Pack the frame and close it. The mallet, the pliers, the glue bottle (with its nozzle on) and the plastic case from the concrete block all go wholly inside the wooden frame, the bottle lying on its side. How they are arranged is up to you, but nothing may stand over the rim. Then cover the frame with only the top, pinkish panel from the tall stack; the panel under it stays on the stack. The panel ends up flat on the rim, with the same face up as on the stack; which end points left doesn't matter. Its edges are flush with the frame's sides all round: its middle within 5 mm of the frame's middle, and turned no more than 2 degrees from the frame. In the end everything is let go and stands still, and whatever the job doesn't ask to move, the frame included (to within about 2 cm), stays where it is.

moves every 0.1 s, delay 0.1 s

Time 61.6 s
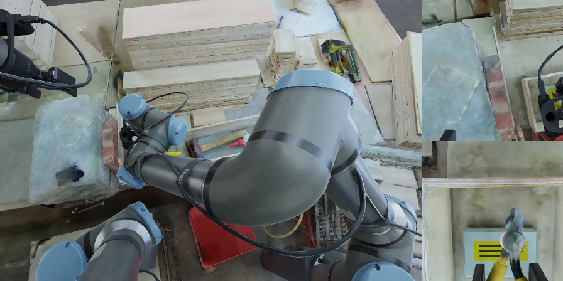C565 R446708334500600500479500598038 L405614334499597526600500503087

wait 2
R500502499500496500490
R500504498500492500490
R500505498500488500490
R500506497500488500490
R500510498500492500490
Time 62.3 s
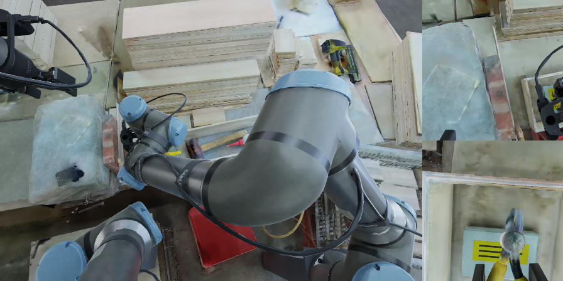C565 R446710334500600500467500594038 L405614334499597526600500503087

R500514498500497500490
R500517499
R500517499
R500517499
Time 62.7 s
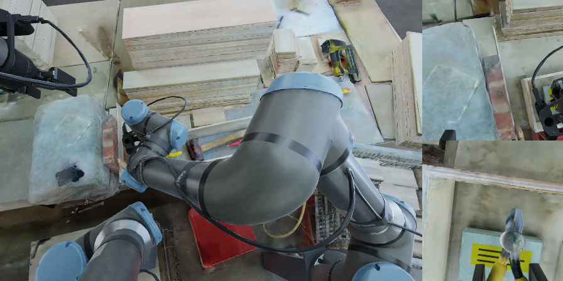C565 R446714334500600500465500594038 L405614334499597526600500503087

R500515499
R500515499
R500516499
R500517499
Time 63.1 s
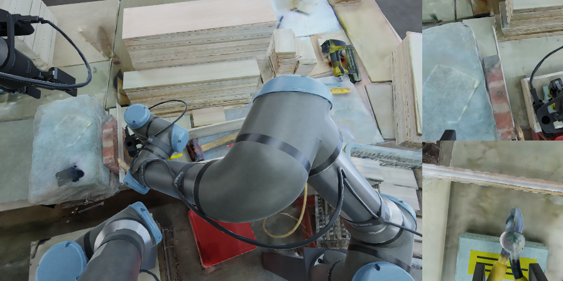C565 R446720334500600500465500594038 L405614334499597526600500503087

R500517499
R500517499
R500515499
R500511500
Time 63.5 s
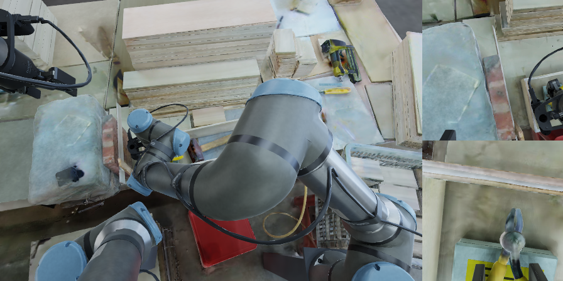C565 R447726334500600500465500594038 L405614334499597526600500503087

R499507500
R499505500
R500505500
R500503500500499500514
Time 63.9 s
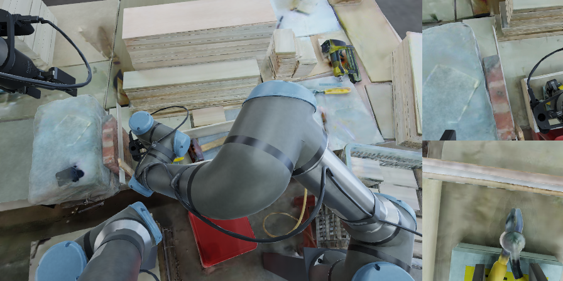C565 R447729334500600500465500594038 L405614334499597526600500503087

R500502500500499500514
R500500500500500500514
R500500499500500500511
hold
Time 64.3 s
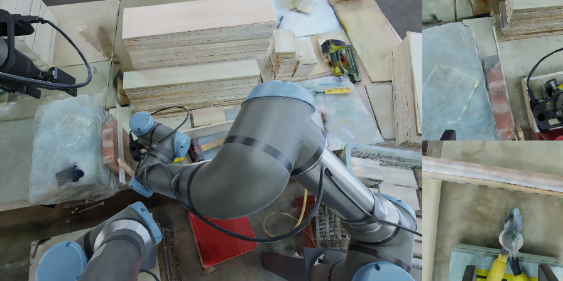C565 R447729334500600500464500593052 L405614334499597526600500503087

hold
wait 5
R500494500
R500488500
R500485500
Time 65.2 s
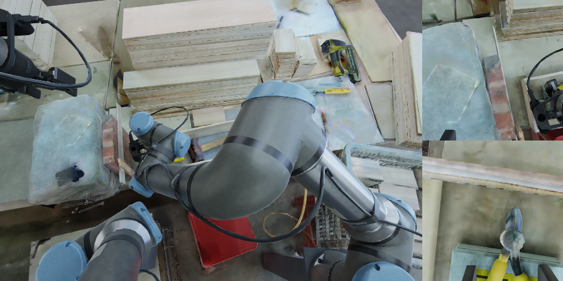C565 R447728333500600500464500593052 L405614334499597526600500503087

R500484500
R500484500
R500485500
R500485500
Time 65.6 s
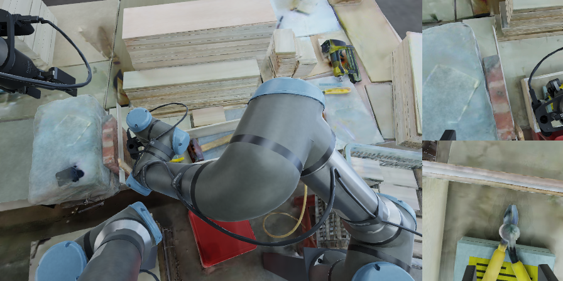C565 R447723333500600500464500593052 L405614334499597526600500503087

R500485500
R500485500
R500485500500500500536
R500484500500500500536
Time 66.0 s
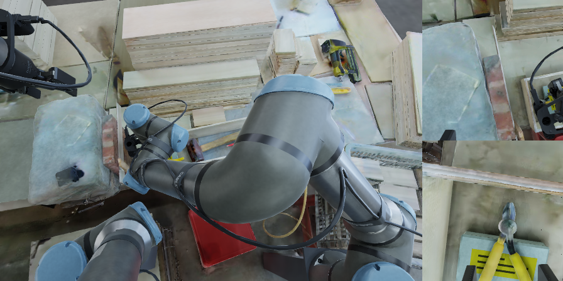C565 R447718333500600500464500593052 L405614334499597526600500503087

R500486500500500500535
R500486500500500500523
R500485500500500500511
R500485500
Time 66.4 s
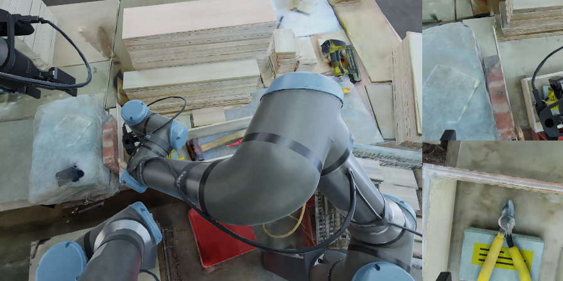C565 R447712333500600500464500593087 L405614334499597526600500503087

R499492501
R499497501
hold
hold
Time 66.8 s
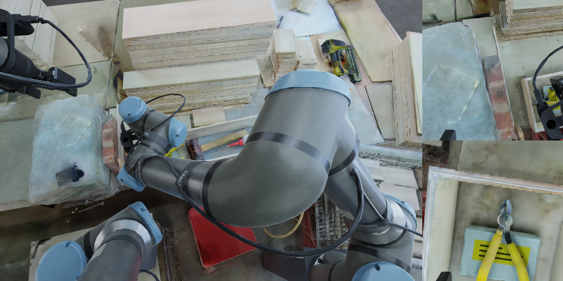C565 R446710334500600500464500593087 L405614334499597526600500503087

hold
R501493512501500502500
R505472543506499508500
R514442585513497514500
R531412621521495519500
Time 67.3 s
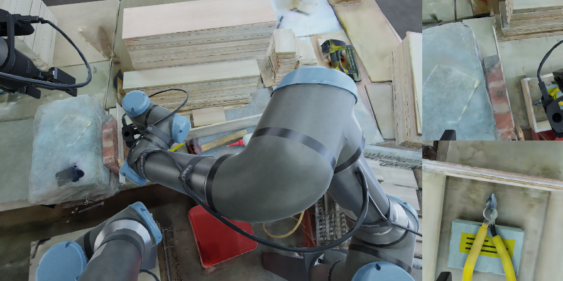C565 R448704343495600504463494593087 L405614334499597526600500503087

R526436585515497512500
R539424591519498512500
R556410598523498510500
R552420587520498509500
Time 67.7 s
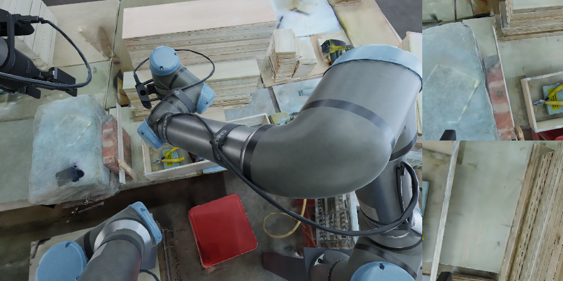C565 R460677378477594527463467586087 L405614334499597526600500503087

R555425571519499506500
R554432559518501504500
R557430560519501504500
R527466526508501501500
